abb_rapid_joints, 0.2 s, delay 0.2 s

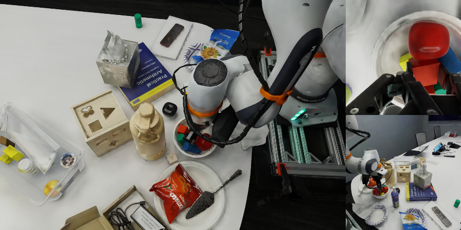R joints 8 4 15 -161 -5 166 56, 340 144 64, 1 0 -100, 51 86 0, 39. Camera 398 478 848, 2 -45 -89, -100 -5 0
MoveAbsJ [7.5,4.0,14.7,-161.4,-4.9,166.4,55.8], vmax, fine, tool0;
g_MoveTo 39.3;

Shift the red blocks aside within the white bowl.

MoveAbsJ [7.1,0.1,16.2,-162.1,-0.7,163.4,52.9], vmax, fine, tool0;
g_MoveTo 0.0;
